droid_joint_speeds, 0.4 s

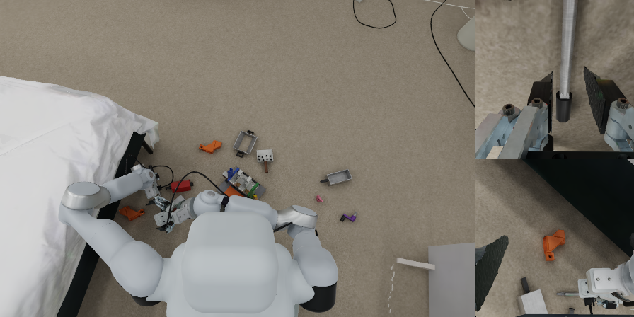R joints -28 83 -44 106 -14 -32 -42, 207 332 349, -7 82 -56, 85 34 39, 100. L joints -6 -40 93 -70 45 -7 24, 447 434 35, 25 12 -96, -41 91 1, 28. Camera 43 -14 1495, 34 0 -94, 1 -100 0

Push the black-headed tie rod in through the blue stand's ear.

[0.00, 0.00, 0.00, 0.00, 0.00, 0.00, 0.00, 0.00, 0.06, -0.07, 0.00, 0.13, -0.02, -0.01, -0.06, 0.73]
